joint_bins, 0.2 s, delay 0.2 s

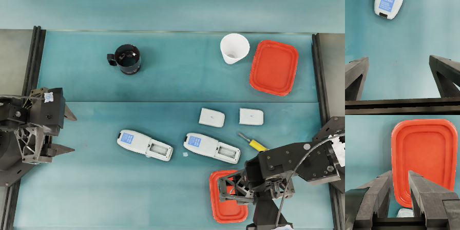R joints 14 0 32 15 57 -88, -118 -167 90, -22 -2 -97, -7 100 -1, 17. L joints 2 -44 56 0 50 0, 10 240 157, 2 -46 -89, -100 -4 0, 66. Camera -144 7 835, 29 1 -96, 2 -100 0

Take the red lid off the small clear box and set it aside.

143 130 131 106 123 153 68 128 128 128 128 128 128 253
